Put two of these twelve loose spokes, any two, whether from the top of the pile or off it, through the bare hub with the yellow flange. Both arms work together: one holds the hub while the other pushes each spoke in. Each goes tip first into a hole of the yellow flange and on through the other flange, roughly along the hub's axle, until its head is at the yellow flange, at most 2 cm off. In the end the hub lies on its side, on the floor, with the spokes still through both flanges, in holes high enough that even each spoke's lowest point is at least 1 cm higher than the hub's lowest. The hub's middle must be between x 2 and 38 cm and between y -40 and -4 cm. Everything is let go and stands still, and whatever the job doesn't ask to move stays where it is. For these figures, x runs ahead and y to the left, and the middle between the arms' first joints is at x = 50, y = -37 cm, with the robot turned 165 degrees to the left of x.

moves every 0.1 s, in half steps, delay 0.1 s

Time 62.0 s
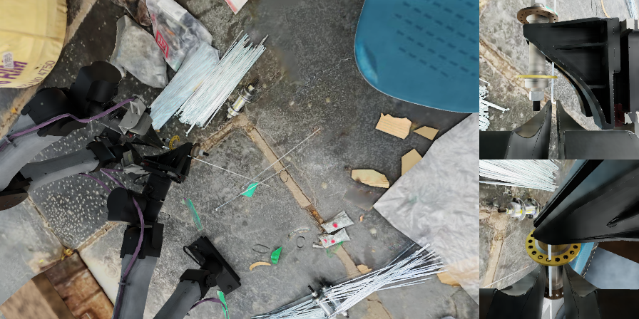C615 R407648222516551585511414550017 L393644219566552446484440422005

R477500513
R480500512
R486500510
R488500510
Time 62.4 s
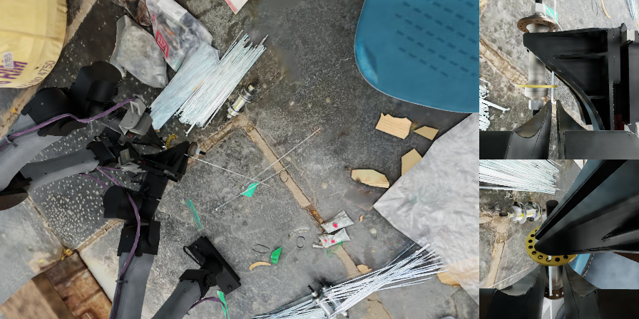C615 R405648222517551585511414550017 L393644219566552446484440422005

R490500509
R490500509
R490500509
R492500508
R497498505
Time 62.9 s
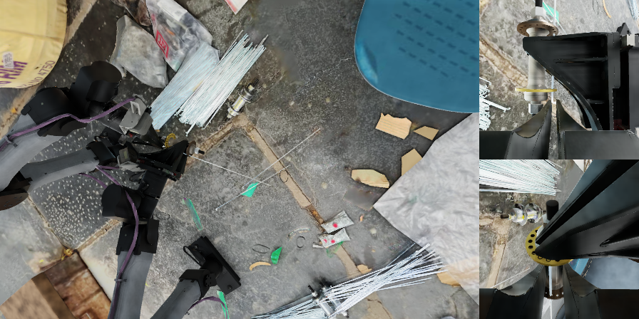C615 R404648223517551584511414550017 L393644219566553447484440421005

R499498504
R502496501
R502496501
R504496501
R502496501
R502496501
R502496501
R502496501
R502498501
hold
L502498499500500500514
L502498499500500500506
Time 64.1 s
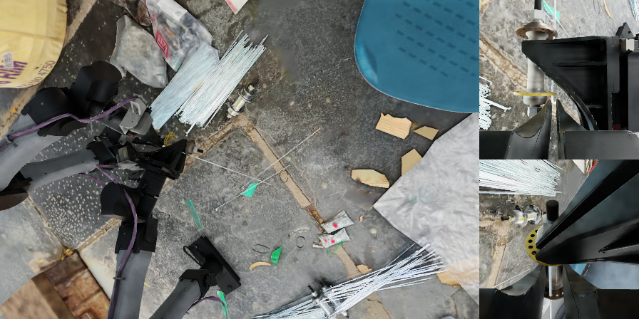C615 R404648223517552584510414551017 L393644219566553447485440421006

hold
hold
hold
hold
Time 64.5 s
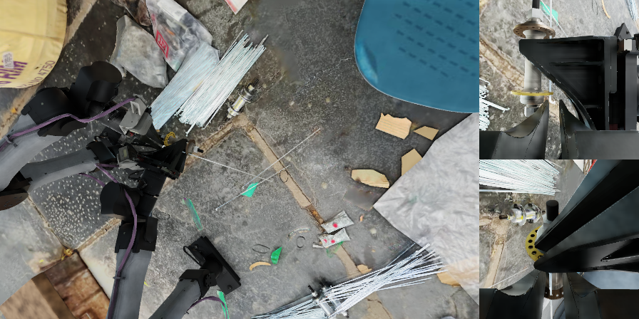C615 R404648223518551584509414551017 L393644219566553446485440422011

hold
L502478514
L506456528
L498444538
L491444542
